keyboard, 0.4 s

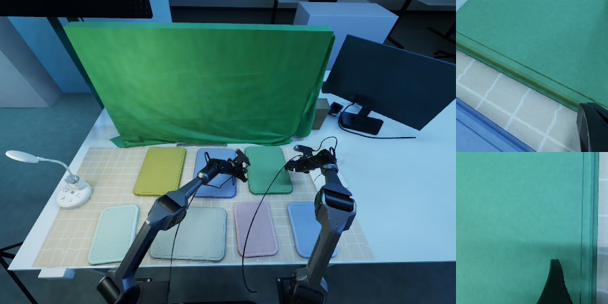R 341 808 551, -30 88 38, 95 31 4, 56. L 102 817 537, 60 71 36, 53 -2 -85, 0. Camera 870, 2 78 63, 100 -2 0

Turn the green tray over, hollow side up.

R> r1 x1 L> f1
